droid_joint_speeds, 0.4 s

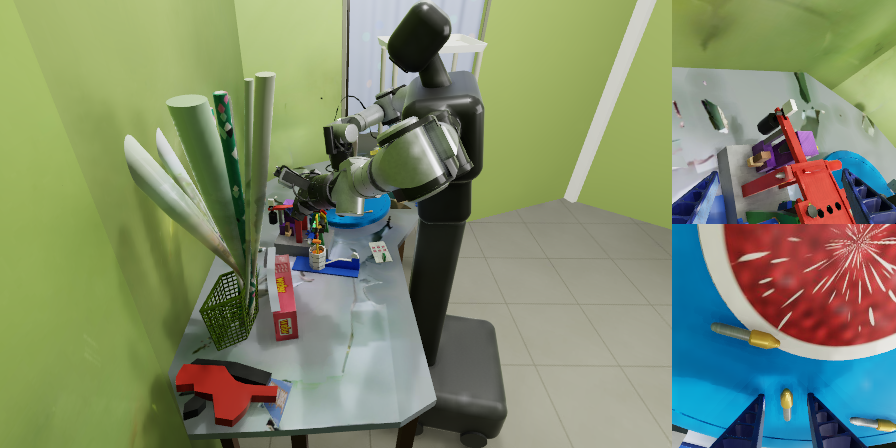R joints -45 -54 52 -108 -74 78 22, 266 -141 76, -13 18 -97, -83 -56 1, 29. L joints -68 107 -92 -143 -34 20 -69, 379 173 298, 72 -53 -44, -21 -78 59, 82. Camera 58 1124 886, 17 -81 -57, -98 -20 0

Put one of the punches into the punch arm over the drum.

[0.00, 0.00, 0.00, 0.00, 0.00, -0.01, 0.00, 1.00, 0.00, 0.00, 0.00, 0.00, 0.00, 0.00, 0.00, 0.20]
